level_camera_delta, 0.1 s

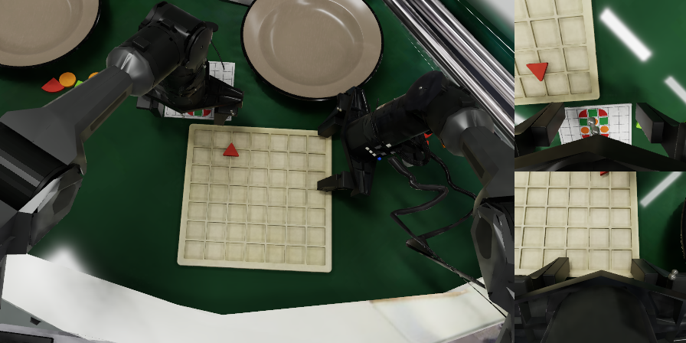R 149 844 356, -51 86 2, 3 0 100, 76. L -61 827 417, 2 100 5, -99 1 12, 79. Camera 865, 5 93 36, 100 -5 0

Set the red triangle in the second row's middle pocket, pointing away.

R502516491495500498501 L504506499498500500501
